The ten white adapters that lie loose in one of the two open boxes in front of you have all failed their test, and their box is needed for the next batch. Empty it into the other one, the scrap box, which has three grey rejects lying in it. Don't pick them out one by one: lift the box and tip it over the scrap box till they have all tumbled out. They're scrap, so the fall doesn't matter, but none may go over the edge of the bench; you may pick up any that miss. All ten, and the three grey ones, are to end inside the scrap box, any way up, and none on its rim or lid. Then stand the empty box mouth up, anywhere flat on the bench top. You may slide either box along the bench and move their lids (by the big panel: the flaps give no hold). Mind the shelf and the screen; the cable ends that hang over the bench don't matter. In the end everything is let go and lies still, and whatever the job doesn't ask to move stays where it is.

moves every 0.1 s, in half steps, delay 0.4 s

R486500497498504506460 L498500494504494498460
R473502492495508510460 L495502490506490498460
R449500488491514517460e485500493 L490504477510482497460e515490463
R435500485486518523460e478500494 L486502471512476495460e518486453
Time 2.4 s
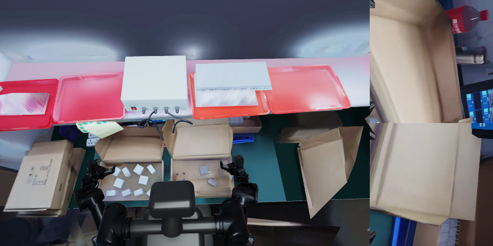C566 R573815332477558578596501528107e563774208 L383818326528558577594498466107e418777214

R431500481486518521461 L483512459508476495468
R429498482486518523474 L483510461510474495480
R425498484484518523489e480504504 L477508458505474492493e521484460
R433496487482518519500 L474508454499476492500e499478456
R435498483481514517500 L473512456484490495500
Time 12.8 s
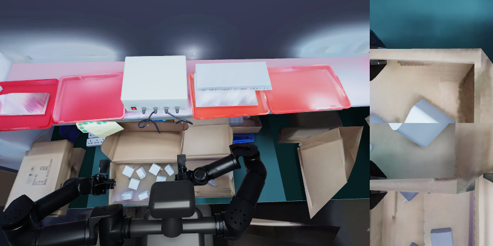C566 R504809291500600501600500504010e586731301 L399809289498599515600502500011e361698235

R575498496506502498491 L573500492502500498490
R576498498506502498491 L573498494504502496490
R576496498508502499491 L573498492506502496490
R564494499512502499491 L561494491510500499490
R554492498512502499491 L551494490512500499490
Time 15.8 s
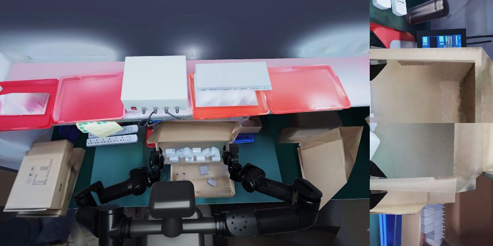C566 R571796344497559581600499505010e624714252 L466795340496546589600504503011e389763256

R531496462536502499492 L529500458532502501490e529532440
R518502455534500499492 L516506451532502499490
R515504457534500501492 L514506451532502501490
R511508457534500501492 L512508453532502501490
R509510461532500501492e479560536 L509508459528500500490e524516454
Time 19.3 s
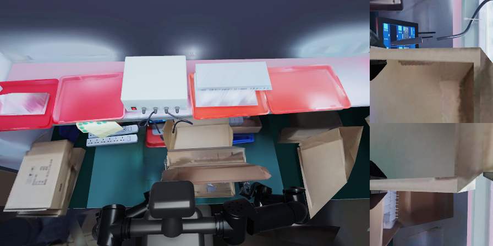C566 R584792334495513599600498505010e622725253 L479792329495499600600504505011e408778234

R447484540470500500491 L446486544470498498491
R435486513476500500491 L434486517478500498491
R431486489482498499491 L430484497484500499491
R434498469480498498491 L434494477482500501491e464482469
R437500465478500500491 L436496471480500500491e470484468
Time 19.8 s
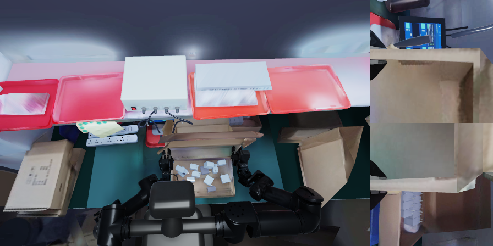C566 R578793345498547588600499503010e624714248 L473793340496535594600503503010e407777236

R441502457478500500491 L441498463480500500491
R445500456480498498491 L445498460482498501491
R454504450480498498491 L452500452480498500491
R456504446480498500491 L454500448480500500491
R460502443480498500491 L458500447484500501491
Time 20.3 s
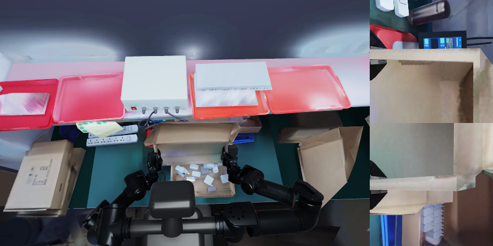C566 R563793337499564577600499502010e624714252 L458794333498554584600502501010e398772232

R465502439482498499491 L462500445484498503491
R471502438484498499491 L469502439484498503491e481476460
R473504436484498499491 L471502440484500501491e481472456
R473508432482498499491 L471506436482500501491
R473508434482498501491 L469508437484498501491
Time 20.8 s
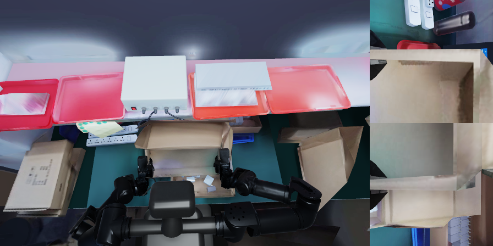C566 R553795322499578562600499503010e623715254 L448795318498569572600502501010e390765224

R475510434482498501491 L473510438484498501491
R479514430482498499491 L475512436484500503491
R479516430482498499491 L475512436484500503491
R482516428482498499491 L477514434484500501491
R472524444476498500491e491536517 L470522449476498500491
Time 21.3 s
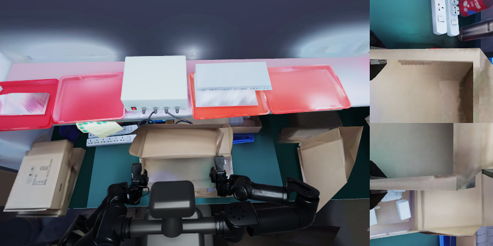C566 R547796305499587549600499503010e623717255 L442797301499580560600501500010e384757214

R465530459468500499491e481552537 L461530463468498501491
R453536486466500499491 L448534494468500501491
R448538504466498499491 L443536512466500501491
R437526515478498500491 L432524521478500504491
R431516515486498499491 L426516518488500503491e463448531
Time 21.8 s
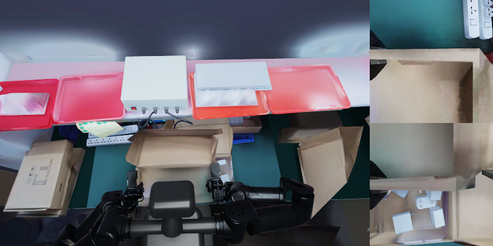C566 R541801290500596528600499504010e620723260 L436802286500592540600500500010e378746210

R427510508490498499491 L423510512492498503491e473448508
R425508506 L421506508494498504491
R425506504498498502491 L421506508
R426506502496498502491e435524561 L421506508496498502491
R425506504496498500491e431514565 L421506508496498502491
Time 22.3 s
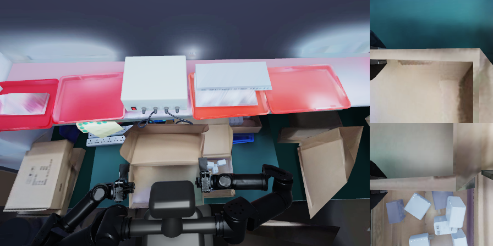C566 R526808290501600506600499504010e609737276 L421808287500598520600500499010e370738219

R427504510498496500491 L421504512496498502491
R427506508496496500491 L423506510494498502491
R427508506496498500491 L423508512494498504491
R427506508496498500491e424498550 L423508514496498504491
R427506510496498500491e424490550 L423508514496500502491
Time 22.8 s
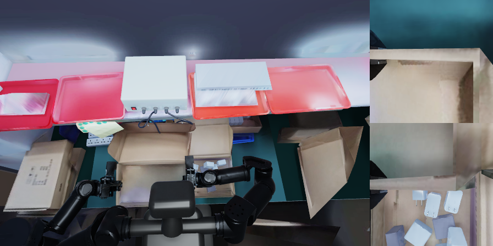C566 R507809291500600501600500504010e592744289 L402809288501599515600500499010e368734217

R427508514496498500491 L422506518494498502491e482468529
R427508514496498500491 L422506518494498504491e479458534
R429510512494498500491 L423508516492500503491
R429512510492498501491e423480532 L425510514492500503491
R429516512490498501491e423472534 L425514516490500503491
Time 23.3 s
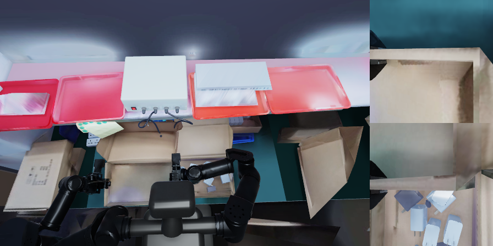C566 R489811293501600495600499504010e574746300 L385811290501600509600499500010e366730221

R432516519490496497492 L426518516486498501491e483448567
R443534516486498499492 L437534515482498503491e485432591
R453552508484498501491 L447550510480500504491
R466564499484498499491e445516490 L460562499480502502491
R474570494484498499492e447522484 L466566493480502502491
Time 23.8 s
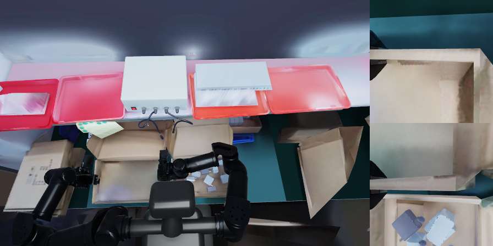C566 R472814297501599484600499504010e557745305 L367814293501600499600499500010e363720234

R487568491486498499492 L479566488482502503491
R495560490488498499492 L487558487484502503491
R497548490492498499492 L491548487488502501491
R498530494 L491528493494502502491
R498524494498498500492e487522483 L492522493496500502491
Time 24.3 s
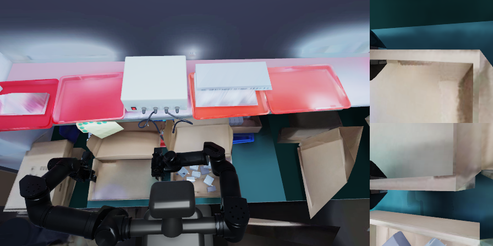C566 R464828299501595470600500503010e544748304 L360828296501599485600499500011e364708260

R498526496e485524481 L492522495496500502491
R497526492498498500492 L490522495
R496520494 L490518495496502502491
R498518496498498500492 L492514499
R498516496 L492512499
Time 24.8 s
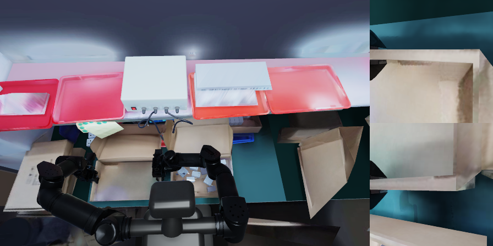C566 R464836298501594465600500504010e540752300 L360837295501598479600499501011e369711272

R497516492 L490512495498502502491
R497516492 L490512497
R498512494500500502492 L490512499498500502491
R498506496 L490506497
R496502498 L488502499
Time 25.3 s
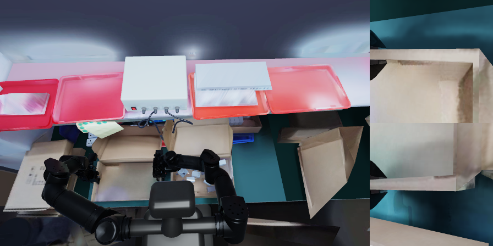C566 R464840298501593463600500504010e538756296 L360840294501597477600499500010e371714276

R496502500 L488500499
R496502500 L488498499
R496500500 L488498499
R496500500 L488500499
L490500499
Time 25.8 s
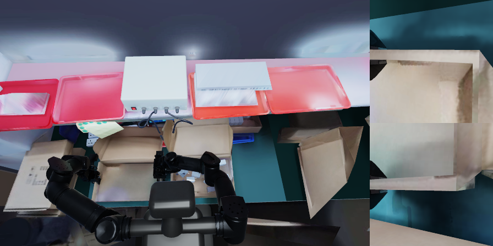C566 R465842297501593463600501503010e538758295 L360842294502597476600499500011e372715277

L492500499
L494500500
L494500498
L494500498
L494500498
L496500498
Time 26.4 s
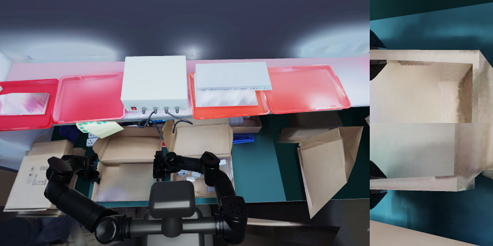C566 R464842297500593463600501504010e538758295 L359842294501597476600499500011e372715277

L496500498
L496500498
L496500498
L496500498
L494500498
R502500500500500500518 L494500498500500502525
R502500500500500500518 L496500498500500502525
R502500500500500498514 L500500498498500500519
L510500501498502498505
L508500501
L506500500
hold
R498486506 L502488504502500498500
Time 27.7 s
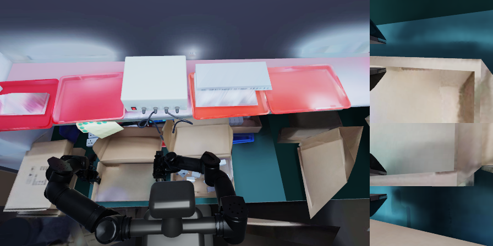C566 R465842297501593463600501503026e538758295 L358842294499597476600501500033e372715277

R499470512 L501474508504500498500
R498446524 L499454512508498501500
R501430532 L499442516510500501500
R507430535e529462536 L502440520510500499500
R516436531e533458537 L502442522510500499500
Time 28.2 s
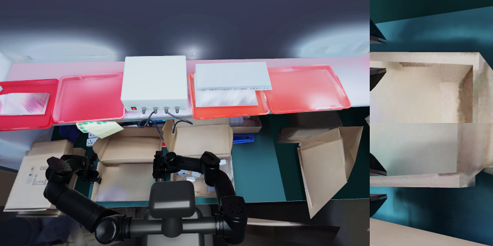C566 R464839297501593463600500504026e539757296 L358839294500597477600500500033e371713275

R527442534 L500444520510500499500
R530442532 L503446518508498499500
R516466521 L503468514
R505488510 L501488510
hold
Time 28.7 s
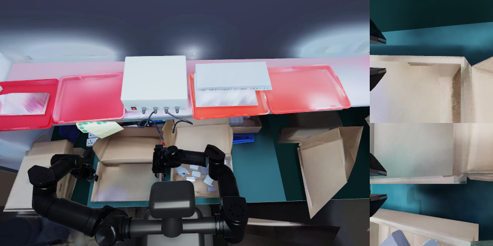C566 R467823304501593463600500504026e544751301 L358825297500599484600500500033e366707265

hold
hold
hold
hold
hold
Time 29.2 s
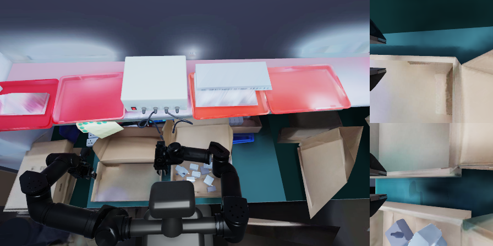C566 R469819306501593463600500504026e547749303 L358821300500599486600500500033e364705261

hold
hold
hold
hold
hold
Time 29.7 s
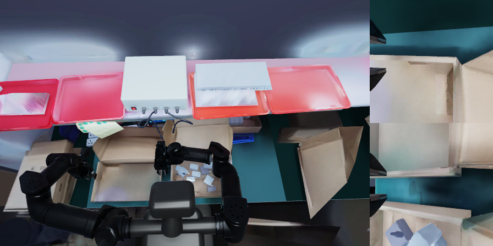C566 R469819306501593463600500504026e548749303 L358821299500599486600500500033e364705261

hold
hold
hold
hold
hold
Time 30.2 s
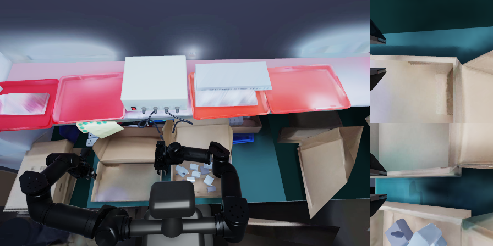C566 R469819306501593463600500504026e548749303 L358821299500599486600500500033e364705261

done
